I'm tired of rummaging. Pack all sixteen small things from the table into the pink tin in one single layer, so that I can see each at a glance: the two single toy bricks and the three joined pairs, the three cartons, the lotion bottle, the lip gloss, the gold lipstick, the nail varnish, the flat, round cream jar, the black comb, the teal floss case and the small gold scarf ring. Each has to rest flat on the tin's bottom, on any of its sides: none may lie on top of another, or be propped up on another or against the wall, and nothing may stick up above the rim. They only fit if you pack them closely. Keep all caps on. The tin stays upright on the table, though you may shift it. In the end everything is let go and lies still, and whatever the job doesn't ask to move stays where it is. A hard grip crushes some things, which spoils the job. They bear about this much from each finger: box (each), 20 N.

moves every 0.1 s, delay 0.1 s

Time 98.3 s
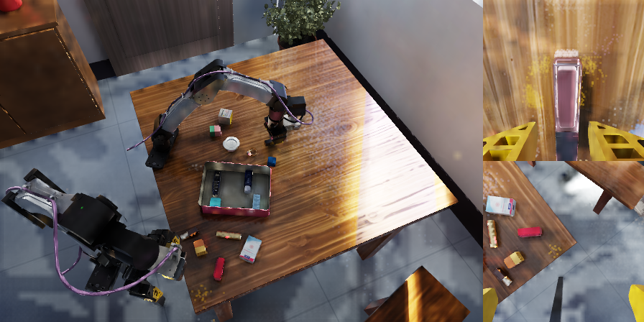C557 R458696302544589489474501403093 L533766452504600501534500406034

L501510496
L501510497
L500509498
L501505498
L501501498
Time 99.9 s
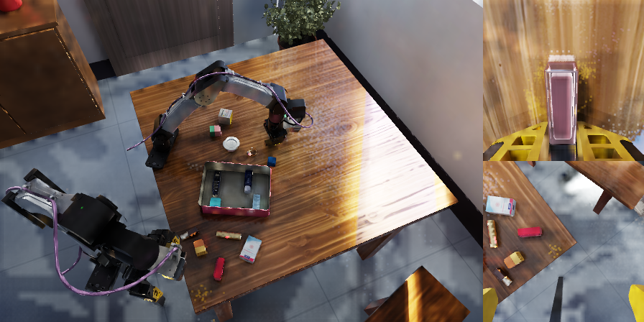C557 R458696302544589489474501403093 L533768451504600501533500406016

hold
L497492500500500501506
L493485500500500503500
L490465500499500504500
L488444500499500505500
L490431496499504503500
L488426492499508501500
L479441480499522500500
L473452469499534499500
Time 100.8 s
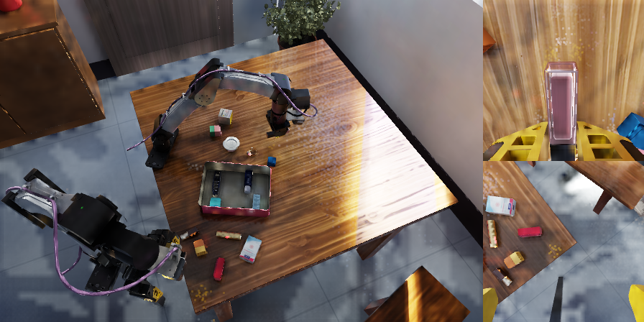C557 R458696302544589489474501403093 L534754451503600501528500404016

L465465459499547499500
L460476455499554501500
L458484456499558502500
L462486457499559501500
L464485457498560499500
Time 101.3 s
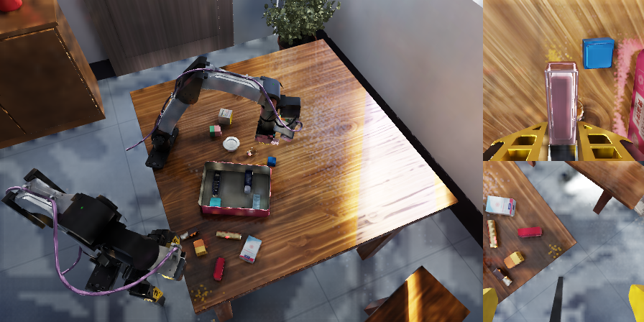C557 R458696302544589489474501403093 L521748436499600500470500405016

L466484456498561498500
L467484456498561497500
L467485456498561497500
L467487458498560497500
L468488459499559497500
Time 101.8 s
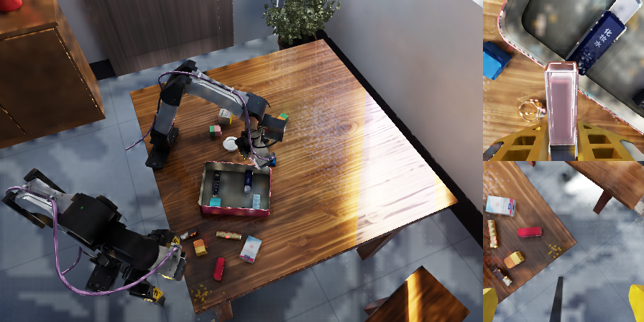C557 R458696302544589489474501403093 L507747417495600502412497452016

L473492465499549496500
L478496469498541496500
L483502481498525497500
L487506488499514498500
L493501495498506497500
